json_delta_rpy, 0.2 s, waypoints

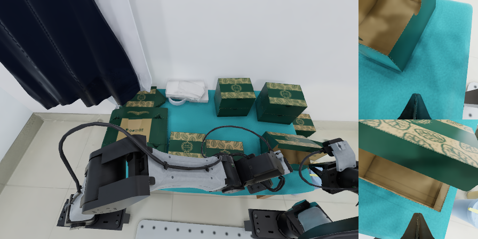R 157 -395 99, 56 19 -81, 31 -95 -1, 0. L 147 -247 63, 29 -66 -69, -94 -33 -8, 0. Camera -22 6 623, 55 5 -83, 5 -100 -3

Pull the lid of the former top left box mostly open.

{"right": {"position": {"x": 0.7, "y": 6.8, "z": -1.4}, "rotation": {"roll": 1.2, "pitch": -1.8, "yaw": -0.2}}, "left": {"position": {"x": 22.5, "y": -8.6, "z": 36.6}, "rotation": {"roll": -5.0, "pitch": -2.1, "yaw": 5.0}}}
